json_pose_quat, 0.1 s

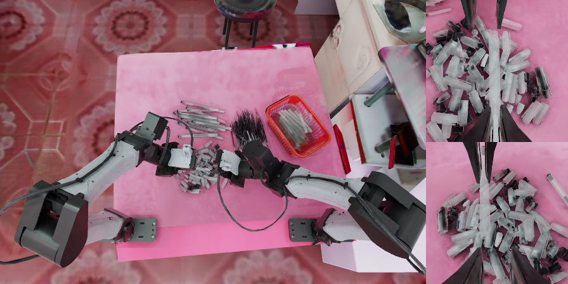R 187 18 65, 16 79 -59, 98 -18 2, 26. L 192 120 67, -9 -60 -79, -99 13 2, 9. Camera 0 40 862, 33 -1 -94, 0 -100 1
{"right": {"position": [0.187, 0.018, 0.065], "rotation": [0.284, -0.683, -0.573, -0.353], "gripper": 0.026}, "left": {"position": [0.192, 0.120, 0.067], "rotation": [0.246, 0.628, -0.709, 0.206], "gripper": 0.009}}

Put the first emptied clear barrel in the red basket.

{"right": {"position": [0.179, 0.034, 0.064], "rotation": [0.299, -0.671, -0.587, -0.341]}, "left": {"gripper": 0.000}}
